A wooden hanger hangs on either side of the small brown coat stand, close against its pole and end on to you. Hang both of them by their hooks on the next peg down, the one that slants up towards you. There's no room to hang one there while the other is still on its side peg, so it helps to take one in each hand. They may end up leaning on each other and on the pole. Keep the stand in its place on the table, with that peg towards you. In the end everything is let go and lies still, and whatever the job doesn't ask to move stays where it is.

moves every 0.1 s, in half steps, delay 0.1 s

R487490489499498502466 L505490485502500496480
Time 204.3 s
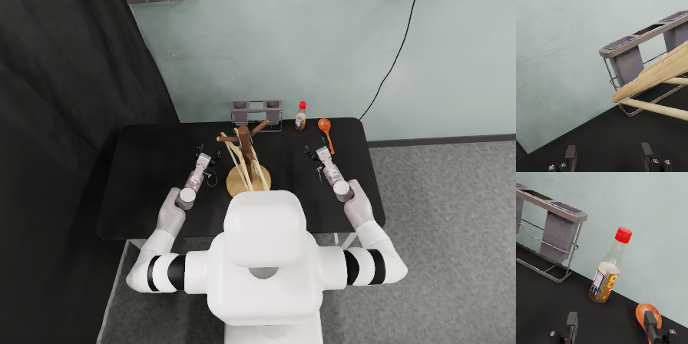C560 R551772441469509595588465532070e593749304 L438774437528510596590532471070e400750298

R475480479497496505466 L509482467503498493480
R455464463496494509476 L516468439506496487486
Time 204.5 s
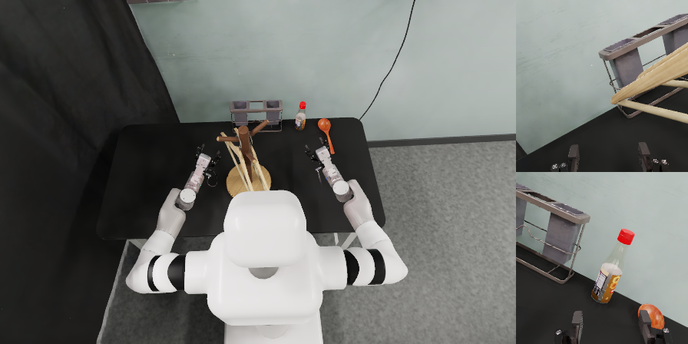C560 R548770439467509594588467534042e594749302 L439772434527508596591530472053e399750295

R443454453495492511494 L523458420508496484500
R432446443497490512500 L528454409509496482500
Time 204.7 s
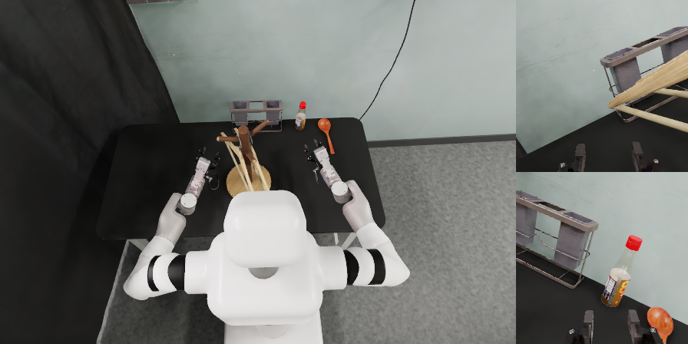C560 R542765435464510593588471537036e595749300 L441768427526504597593526474051e398750289

R431444440495490511500 L530452406507494481500
R429444440494490513500 L530450404507494481500
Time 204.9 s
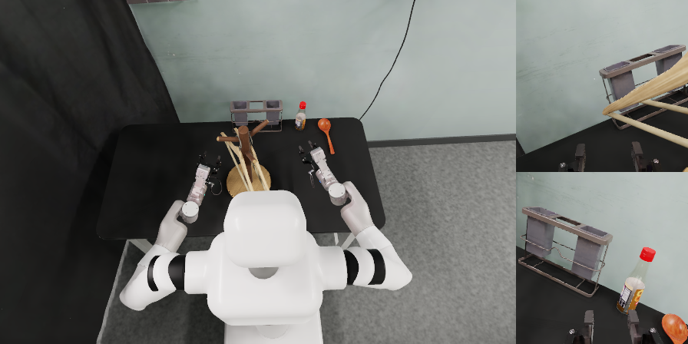C560 R533759427460511591588477541036e596748296 L445761415523498597596519478051e397749279

R429440440494490513500 L532448405509494482500
R430442438492490512500 L531448406510494483500
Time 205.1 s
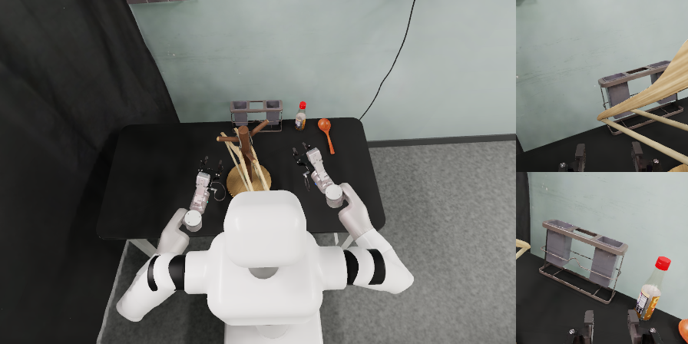C560 R528755423457511590588481544036e596748295 L447757408521494598597515480051e397748274

R430440438494488513500 L531446406511494481500
R432442439494490513500 L529448412509494480500
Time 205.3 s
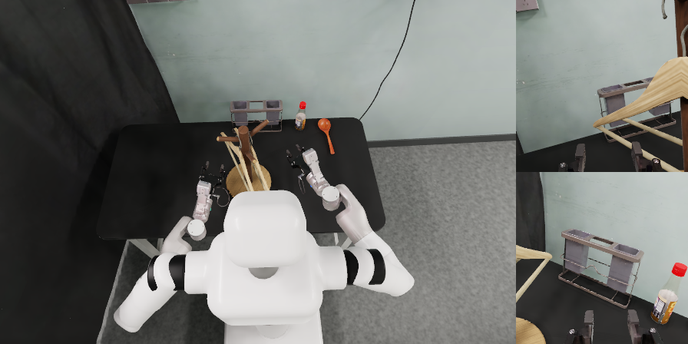C560 R521749416453512588586486548036e596749293 L450751399518488598598510483051e398746267

R432444439492490512500 L530450414509494482500
R424450437495492511500 L523462433507494486500
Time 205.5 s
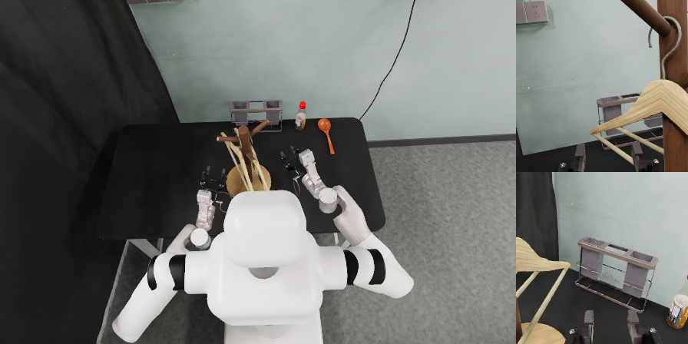C560 R514744410450513586585491551036e595750292 L452745391515484598599505486051e399745261

R421458438496496509500 L517474450503496488500
R418476439497498507500 L508486475503498495500
